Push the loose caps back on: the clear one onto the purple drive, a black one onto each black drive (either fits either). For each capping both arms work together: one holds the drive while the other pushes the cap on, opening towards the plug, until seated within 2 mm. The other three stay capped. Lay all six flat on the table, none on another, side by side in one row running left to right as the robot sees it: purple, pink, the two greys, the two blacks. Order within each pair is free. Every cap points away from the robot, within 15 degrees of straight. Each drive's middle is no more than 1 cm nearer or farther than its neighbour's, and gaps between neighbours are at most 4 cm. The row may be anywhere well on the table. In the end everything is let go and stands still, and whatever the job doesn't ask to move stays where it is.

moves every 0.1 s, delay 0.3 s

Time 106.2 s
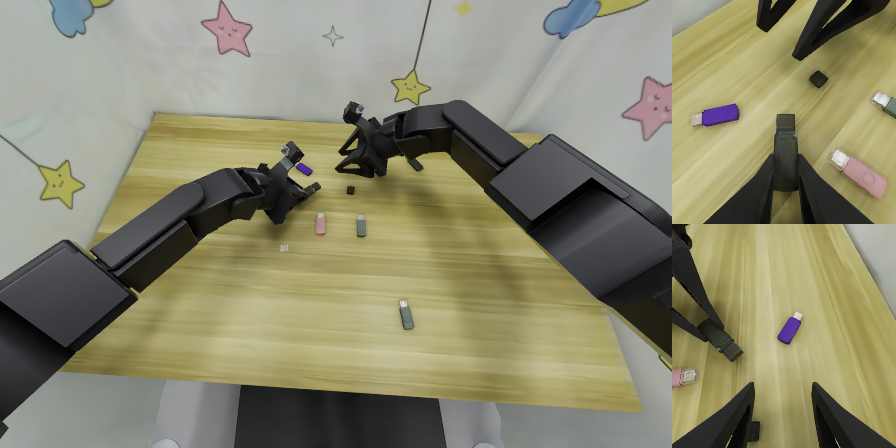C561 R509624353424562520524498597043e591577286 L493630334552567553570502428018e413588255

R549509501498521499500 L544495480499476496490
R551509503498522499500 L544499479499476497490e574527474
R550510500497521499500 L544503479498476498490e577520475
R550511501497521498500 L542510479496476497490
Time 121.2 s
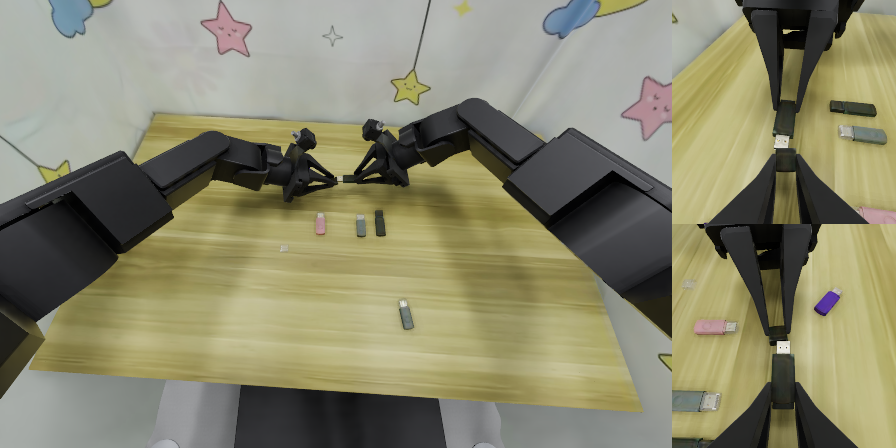C561 R515627343423564497497500600017e593572290 L503628342588546514516499401015e420571283

L502499500
L502498500
L502498500
L502498500
L502498500
L502499500
L502499500
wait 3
L500499500
L500498501
L500498502
L500497503
L501496504
L501495504
L502495504
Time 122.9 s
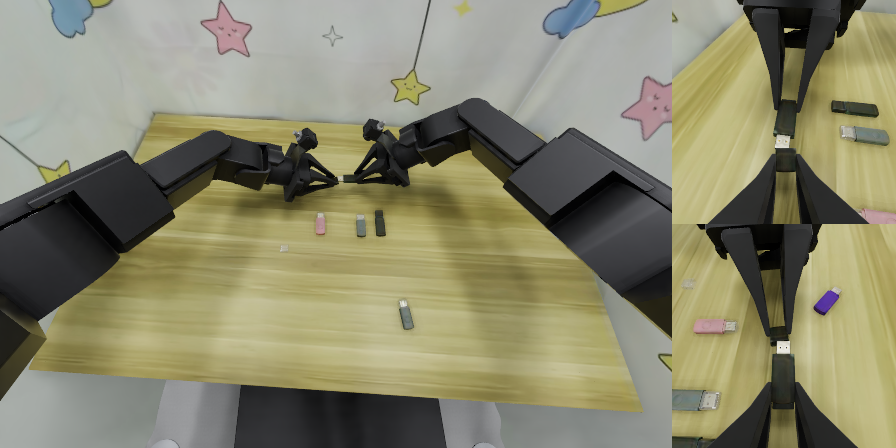C561 R515627343423564498497500600017e593572290 L504628342588546514516499401015e420571284

L501495505
L501494505
L502494505
L502496503
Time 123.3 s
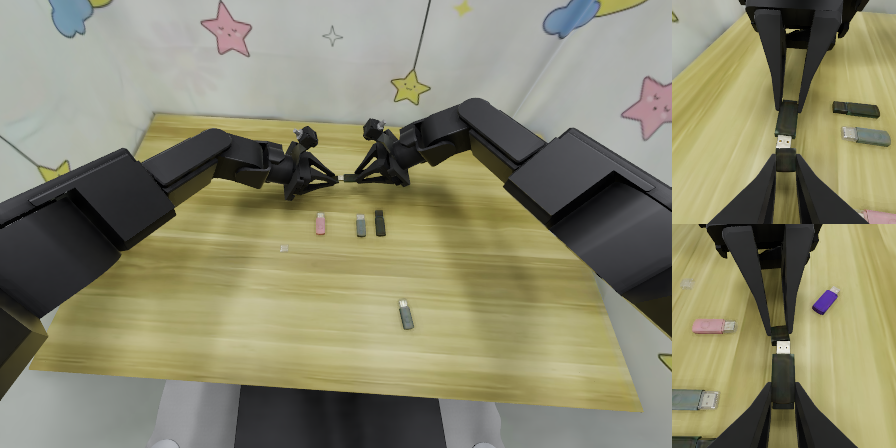C561 R515627344423564498497500600017e593572290 L504628343588546514516499401015e421571284

L503496503
L504495503
L502496502
L501496502
